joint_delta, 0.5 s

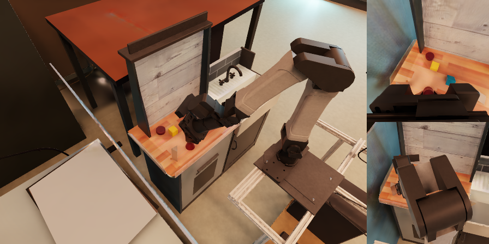R joints 36 92 35 9 11 11, 294 182 60, 64 23 -73, 34 -94 0, 27. Camera -52 532 735, 48 -43 -76, -67 -74 0

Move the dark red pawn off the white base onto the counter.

R502501502505500502473
